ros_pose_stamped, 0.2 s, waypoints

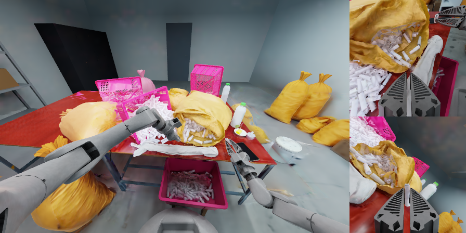R 578 -363 90, 100 5 1, 3 -71 70, 17. L 609 -10 87, 36 -44 -82, -90 -41 -17, 11. Base. Camera 46 24 659, 83 0 -55, 0 -100 0
right_pose: {position: {x: 0.5783, y: -0.3628, z: 0.0902}, orientation: {x: 0.643, y: 0.286, z: 0.664, w: 0.252}}
right_gripper: {position: 0.0173}
left_pose: {position: {x: 0.6087, y: -0.0101, z: 0.0874}, orientation: {x: 0.790, y: -0.536, z: 0.286, w: 0.084}}
left_gripper: {position: 0.0108}
base: {forward: 0.0000, left: 0.0000, turn_left: 0.000}

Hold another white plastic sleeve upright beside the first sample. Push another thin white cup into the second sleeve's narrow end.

right_pose: {position: {x: 0.5830, y: -0.3728, z: 0.0849}, orientation: {x: 0.664, y: 0.222, z: 0.684, w: 0.204}}
right_gripper: {position: 0.0039}
left_pose: {position: {x: 0.6209, y: 0.0384, z: 0.0787}, orientation: {x: 0.811, y: -0.506, z: 0.281, w: 0.087}}
left_gripper: {position: 0.0167}
